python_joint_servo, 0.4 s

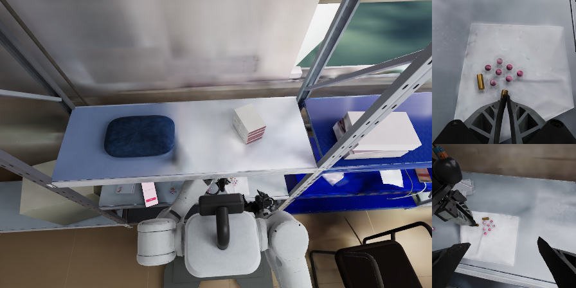R joints -152 -79 93 -131 4 14 6, 249 -184 134, 80 16 -58, 19 -98 -1, 82. L joints 76 -84 -52 -76 36 31 -62, 355 -81 19, 5 -49 -87, -100 -10 0, 6. Camera -80 22 1329, 47 -3 -88, -6 -100 0
right.servo_j([-2.648, -1.377, 1.615, -2.281, 0.063, 0.245, 0.099])
right.gripper.move(0.082)
left.servo_j([1.319, -1.465, -0.905, -1.332, 0.633, 0.537, -1.076])
left.gripper.move(0.006)

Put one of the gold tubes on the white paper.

left.servo_j([1.315, -1.477, -0.907, -1.299, 0.630, 0.515, -1.058])
left.gripper.move(0.000)
